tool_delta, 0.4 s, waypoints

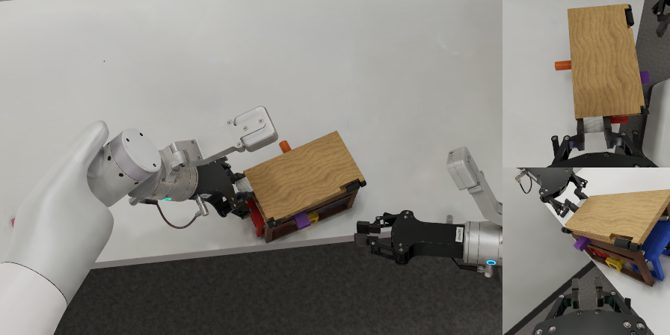R 164 969 303, -95 26 16, 27 48 83, 19. L -18 946 365, 52 82 24, 41 0 -91, 24. Camera 1060, 0 92 39, 100 0 0

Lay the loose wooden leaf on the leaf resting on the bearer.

R500500500500500500501 L496500497500500500476
